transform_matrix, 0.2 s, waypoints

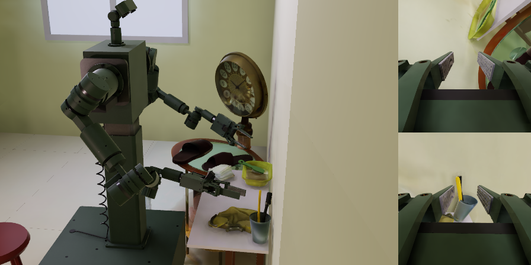R 513 -367 167, 93 -36 -5, -34 -90 26, 48. L 539 275 115, 74 -62 -26, -45 -17 -88, 51. Camera 518 -1775 908, -10 93 -34, 99 10 0
right matrix: 0.142 -0.339 0.930 0.513 0.224 -0.904 -0.364 -0.367 0.964 0.260 -0.052 0.167; gripper: 0.048
left matrix: -0.496 -0.450 0.743 0.539 -0.767 -0.174 -0.617 0.275 0.407 -0.876 -0.259 0.115; gripper: 0.051

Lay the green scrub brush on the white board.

right matrix: 0.141 -0.340 0.930 0.513 0.223 -0.904 -0.364 -0.368 0.965 0.258 -0.052 0.167; gripper: 0.050
left matrix: -0.319 -0.500 0.805 0.557 -0.738 -0.401 -0.542 0.246 0.594 -0.767 -0.241 0.120; gripper: 0.052
